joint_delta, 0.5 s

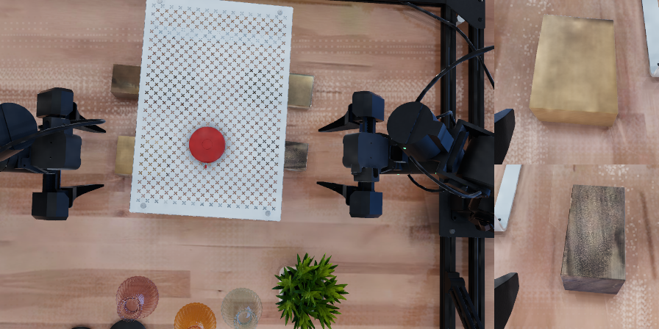R joints -22 59 20 -7 -16 -17, 66 -187 78, 1 72 -69, 100 -1 0, 80. L joints 16 63 20 -2 13 12, 52 172 73, 1 -71 -70, -100 -1 0, 80. Camera -4 1 846, 7 -8 -99, 3 -100 8

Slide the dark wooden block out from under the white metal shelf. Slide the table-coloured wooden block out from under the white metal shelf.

R568704550608585563492 L502717534660512523500
